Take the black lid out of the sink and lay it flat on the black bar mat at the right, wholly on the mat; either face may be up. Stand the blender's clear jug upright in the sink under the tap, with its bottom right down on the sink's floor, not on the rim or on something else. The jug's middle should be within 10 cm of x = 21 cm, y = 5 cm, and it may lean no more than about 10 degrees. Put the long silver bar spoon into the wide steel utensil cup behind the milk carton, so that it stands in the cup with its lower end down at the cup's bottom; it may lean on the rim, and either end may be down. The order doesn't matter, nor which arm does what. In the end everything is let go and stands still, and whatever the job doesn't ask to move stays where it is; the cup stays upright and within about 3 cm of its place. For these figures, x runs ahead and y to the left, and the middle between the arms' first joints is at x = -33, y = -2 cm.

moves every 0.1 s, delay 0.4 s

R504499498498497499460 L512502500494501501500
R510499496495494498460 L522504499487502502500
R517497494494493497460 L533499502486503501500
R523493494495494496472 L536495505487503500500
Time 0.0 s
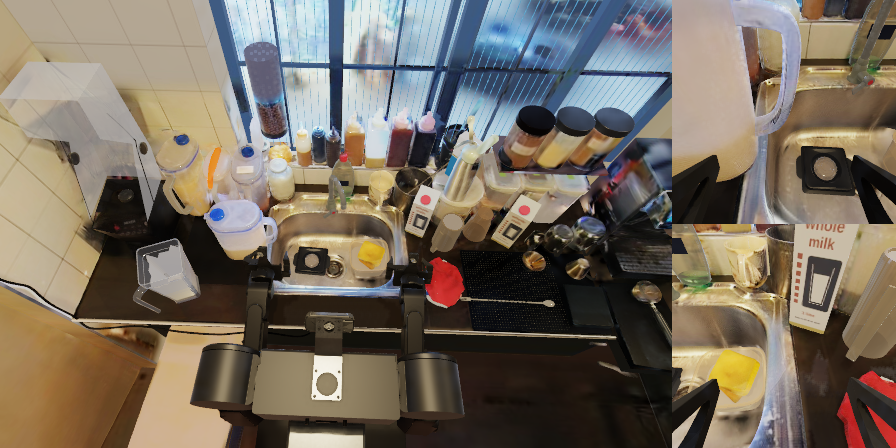C557 R563774391507538592600499493099e569783274 L450772397506535593600498494099e433784282

R521492494495493496488 L533503507486503500466
R519493494494492496500 L529510509484503501466
R522491495495493495500 L524520512482503502480e505496534
R521490496496493495500 L522526515482503502500e501494535
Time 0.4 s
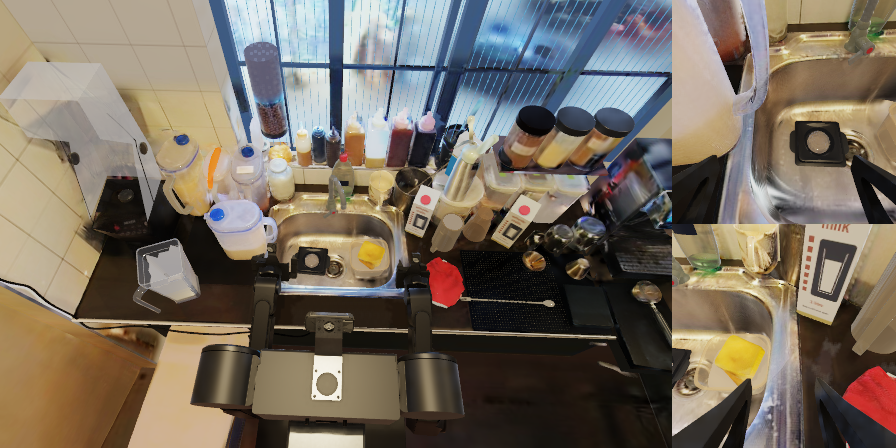C557 R565775389497546589600498504039e576781274 L459776395506557582600501492099e436784288

R520490497495492496500 L517531517483504503500
R520490497495492496500 L512535517483503502500
R519491501498496496500 L507527511487501501500
R517493500497496497500 L510526512488502501500
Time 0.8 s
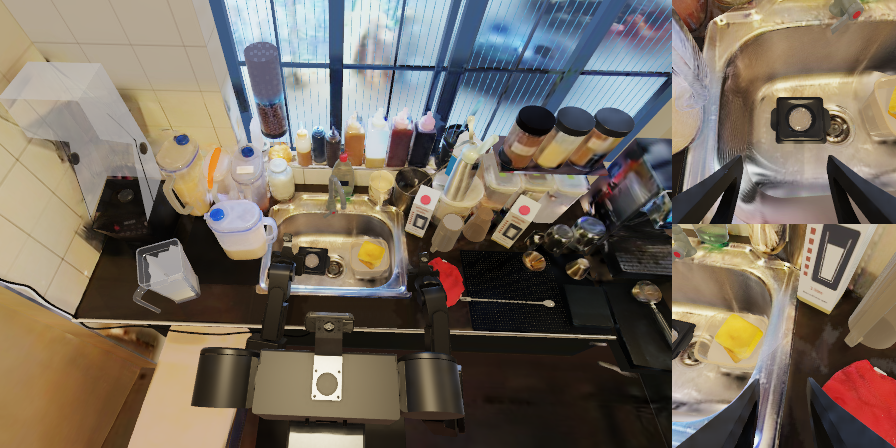C557 R570775385487555582598497517036e588777273 L469782398507575566599501488064e441783300

R515496497494493498500 L512531514486503501500e499491528
R520495500496496496500 L511528514487502501500e496490528
R522494501496497496500 L506529514489502503500
R517496498495494497500 L503535513488502502500
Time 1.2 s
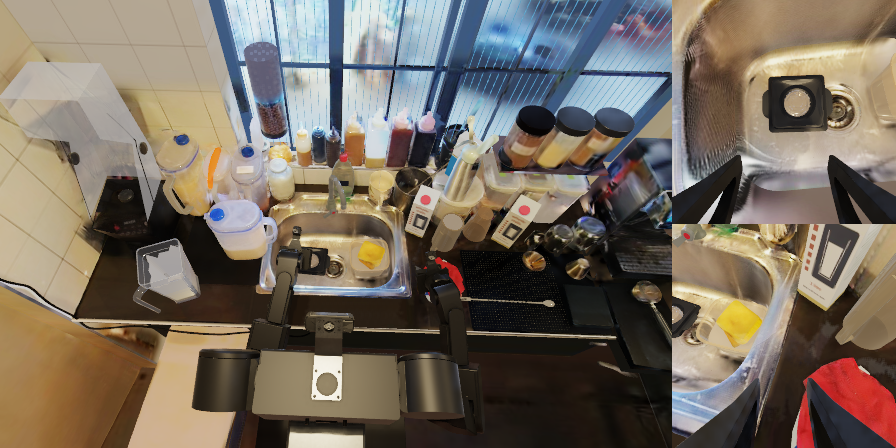C557 R573773382478561576595497530036e599771273 L472794404506587549599501485064e442780312

R521495499495494496500 L503538514487501502500
R523495499494494496500 L503536516489501502500
R521495499495494496500 L506536515490502501500e500485528
R522495499495494495500 L509538513490502500500e502483529
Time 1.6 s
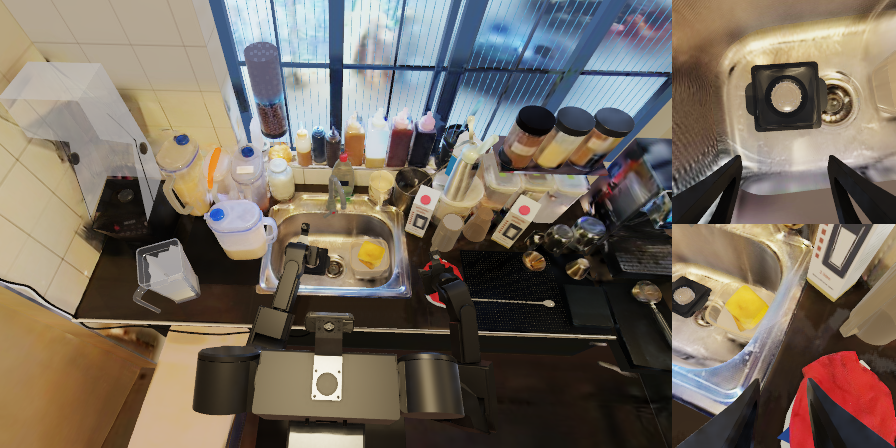C557 R577773380474566570592496538036e605766274 L476803409506593537598501483064e443777320

R522497497494493495500 L503539514491501502500
R524496498494492494500 L501540513492500501500
R522498498494493495500 L505534509493501500500
R524499497493491494500e527464509 L506530505493501500500
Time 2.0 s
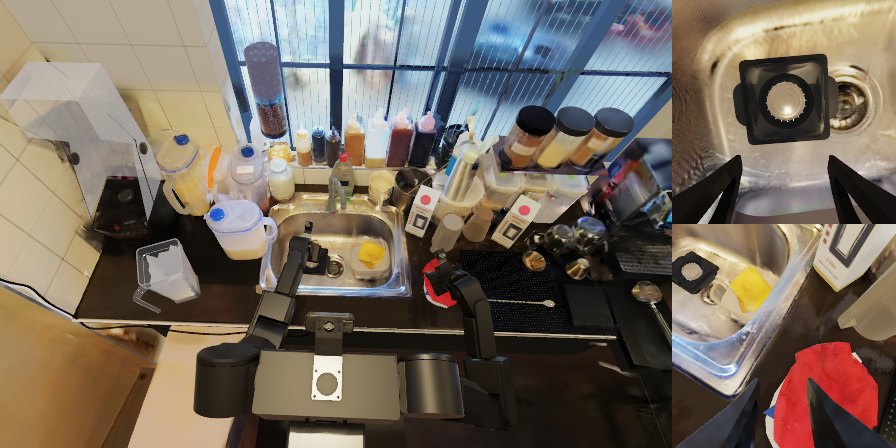C557 R582772377469573561587497548036e614758275 L478815416505596527598501480064e444772330

R526500494492488492500e530457511 L504528505494500500500
R534500495492488489500 L503518501495500500500
R533500497492488490500 L504508497496500500500
R530503496493488490500 L505503497
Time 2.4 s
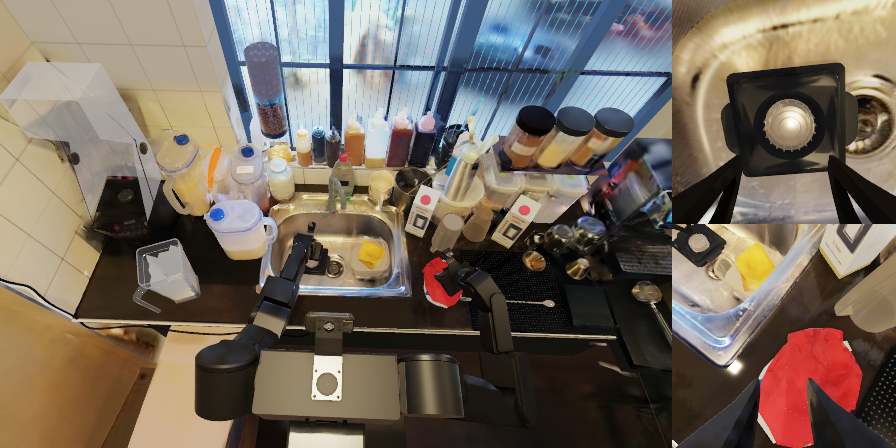C557 R587771375464579550579498561036e622748277 L477828422503598521598501480064e446765340

R532503496493489490500e516464514 L505503497
R532502496494489490500e514465514 L505502497
R534501497495488488500 L505502497
R532503497495488489500 L504501498e497498502
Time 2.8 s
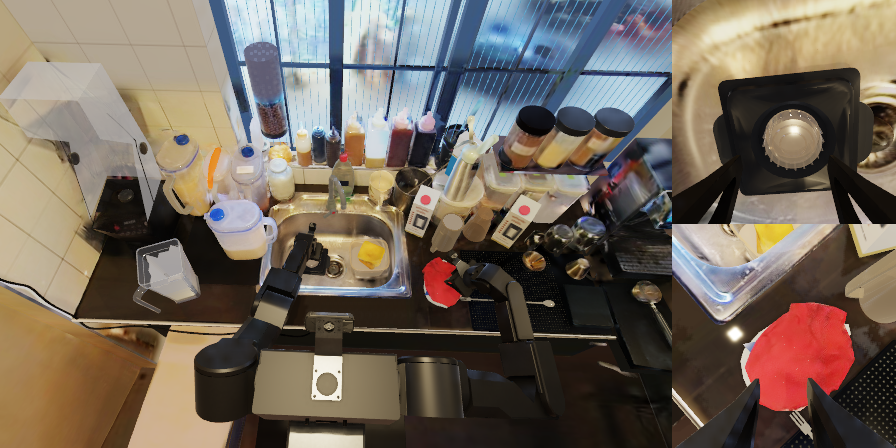C557 R597772371467588534564495577036e631735281 L477832423502598518598502480064e448761345

R531504497495489489500 L503500499e496497503
R533503497495489488500 L494501500501502503500
R533501497496489488500e505478513 L495500501
R533501498496489488500e504479513 L496500501
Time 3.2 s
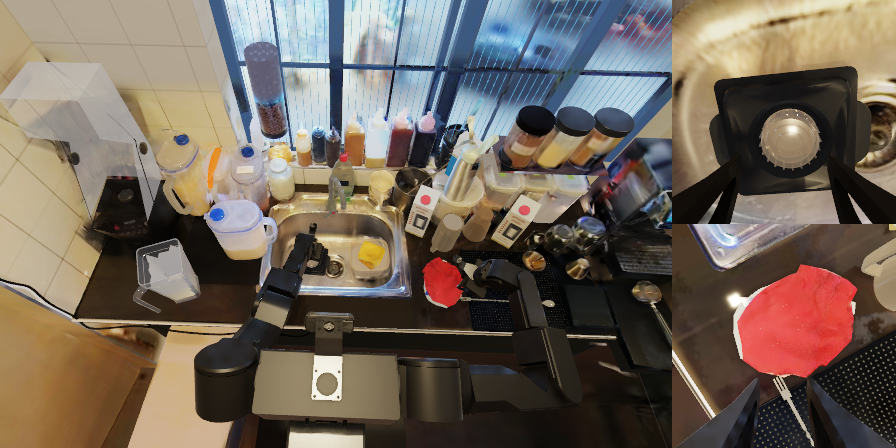C557 R606774368472594520545494589036e634725286 L480832422506598516598497481064e448761345

R534500494495488488500 L496499501
R531505497496489489500 L496500501
R527510497496489490500 L497500501
R512507502498495496500
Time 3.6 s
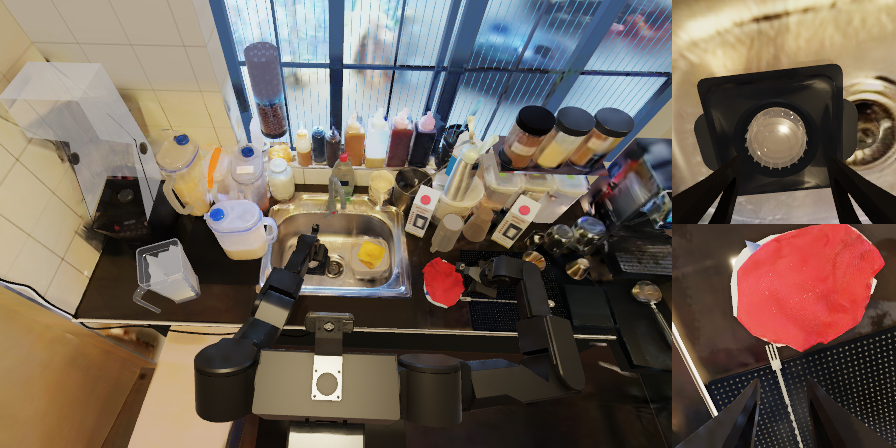C557 R617777364486599507522496597036e635721292 L480832422504598517598500479064e448761345

R506503501499497497500
R510507501501498497500
R505510500
R503509500500499498500
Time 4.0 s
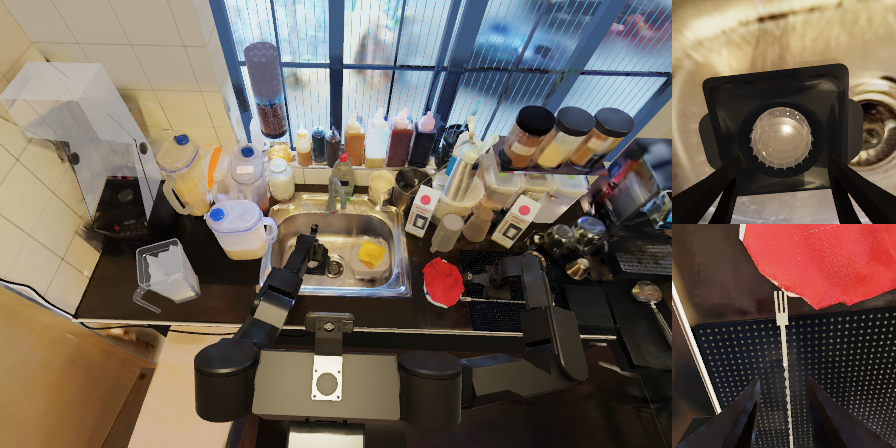C557 R624782362495600499510501600036e636718295 L479832422504599517598500479064e448761345

R499510500e500495503
R497512500499498499500e501492505
R502508497498497497500 Le496496503
R505500503501498498500 Le496496504
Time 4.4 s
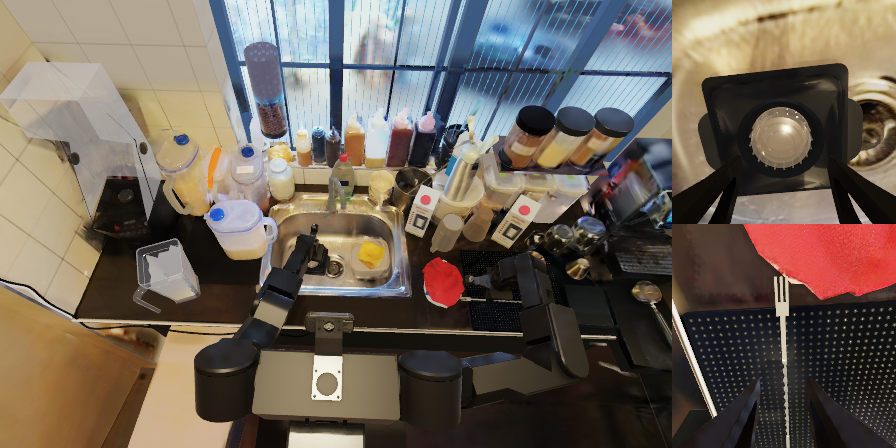C557 R629784362498600501509499600036e636717297 L479832422504598517598500479064e448761345

R505500503 L496499502501501503500
R503500503e502486504 L500497503
R502500502e502486504 L502498501
R506495498 L502499500
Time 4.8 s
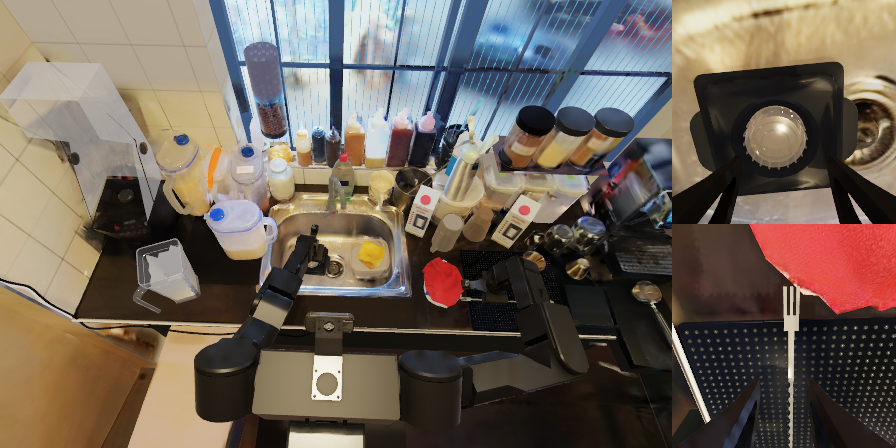C557 R627790361498600498507502600036e636716298 L479833421504599516598500479064e447760346

R506494500 L502500500
R504493502
R504493502
R503495502
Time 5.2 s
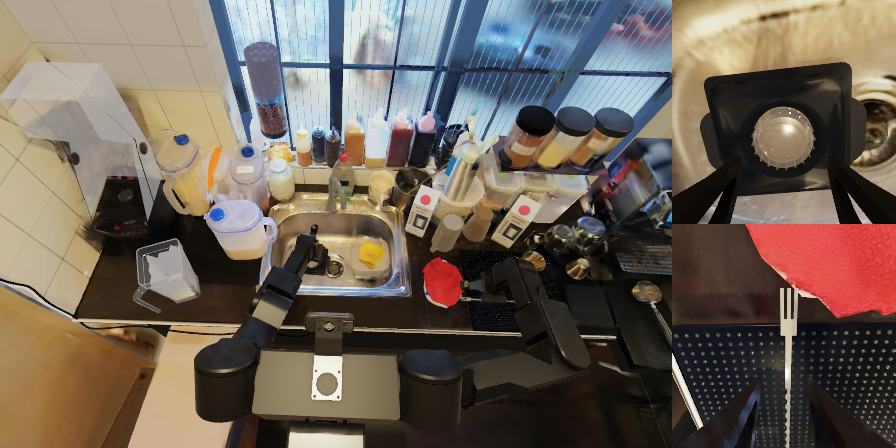C557 R627792362499600498506502600036e636714299 L479832422503599517598501479064e447760346

R502497501
hold
hold
R500502501 L499502500
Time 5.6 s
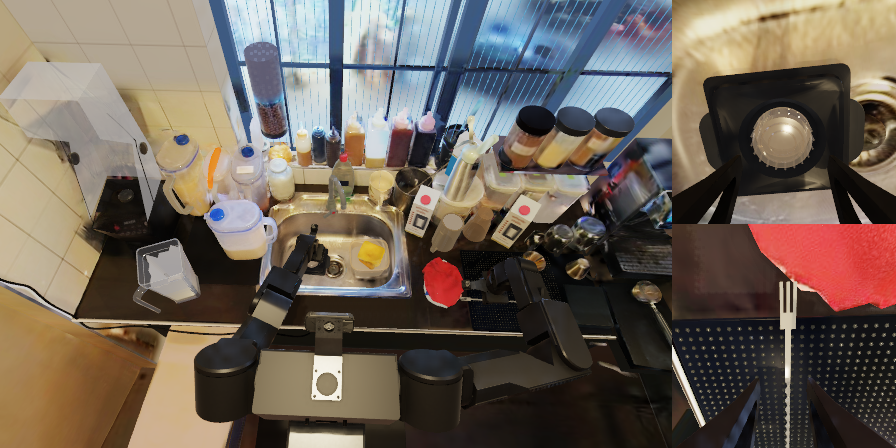C557 R628790362499600499506501600036e636713299 L479832422504598517598500480064e447760346

R500506502 L499504502
R499508502 L499506502
R498510502e499495507 L499508499
R498512501e499494508 L501510497
R500511498 L501511496
